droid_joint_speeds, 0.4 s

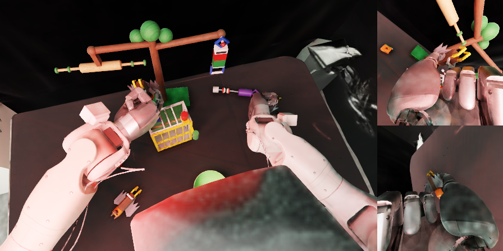R joints 20 -35 61 100 127 45 26, 455 -345 78, 23 -85 -48, -96 -26 0, 38, tips -46 -74 199, -42 -119 199, -23 -78 100, -3 -80 92, 15 -86 82. L joints 51 -47 39 108 141 -16 19, 523 67 261, 97 -12 -23, -10 -99 9, 21, tips -41 86 192, -41 118 195, -19 78 98, 0 79 93, 19 85 82. Camera 190 34 806, 35 -10 -93, -27 -96 0

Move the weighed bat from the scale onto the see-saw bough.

[0.00, 0.00, 0.00, 0.00, 0.00, 0.00, 0.00, 0.61, 0.000, 0.000, 0.000, 0.000, 0.000, 0.000, 0.000, 0.000, 0.000, 0.000, 0.000, 0.000, 0.000, 0.000, 0.000, -0.04, -0.50, 0.28, -0.22, 0.02, -0.71, -0.05, 1.00, 0.000, 0.000, 0.000, 0.000, 0.000, 0.000, 0.000, 0.000, 0.000, 0.000, 0.000, 0.000, 0.000, 0.000, 0.000]
